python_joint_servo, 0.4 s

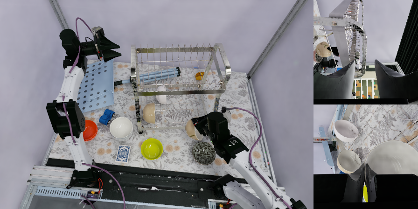R joints 29 54 42 -21 14 68, 278 -158 189, 82 19 -53, -33 -60 -72, 5. L joints 9 116 110 20 84 -107, 461 209 412, 27 -96 3, 3 4 100, 38. Camera -123 6 954, 52 2 -85, 8 -100 2
right.servo_j([0.505, 0.949, 0.730, -0.374, 0.239, 1.189])
right.gripper.move(0.005)
left.servo_j([0.159, 2.027, 1.927, 0.357, 1.464, -1.870])
left.gripper.move(0.038)

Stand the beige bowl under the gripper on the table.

right.servo_j([0.343, 0.848, 0.661, -0.565, 0.548, 0.850])
right.gripper.move(0.000)
left.servo_j([0.149, 2.014, 1.919, 0.397, 1.473, -1.888])
